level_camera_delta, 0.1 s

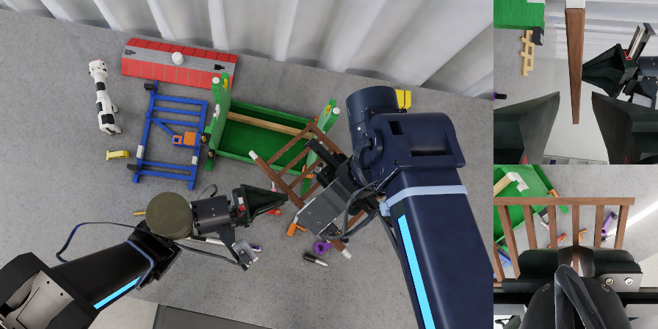R 153 556 72, -6 99 -8, 67 -1 -74, 8. L 58 555 57, 98 8 21, 6 -100 7, 35. Camera 768, 1 98 21, 100 -1 0

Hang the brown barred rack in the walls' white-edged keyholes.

R500500500500500500492 L512501503500499501499
